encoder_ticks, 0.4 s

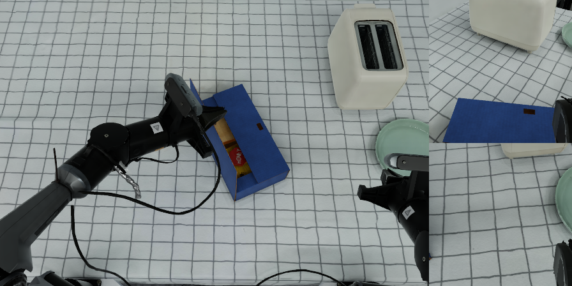R joints -6 40 -34 2 42 -1, 218 -316 193, 71 -6 -70, -8 -100 0, 0. L joints -27 85 -54 86 -29 -75, 331 4 227, 48 -79 -38, -85 -53 2, 0. Camera -2 7 857, 39 1 -92, 1 -100 0
1975,2498,1663,2075,2527,2037,0,1739,3019,1428,3028,1720,1192,0

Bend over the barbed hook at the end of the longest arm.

1975,2501,1658,2068,2537,2045,0,1742,3029,1425,3028,1728,1198,0
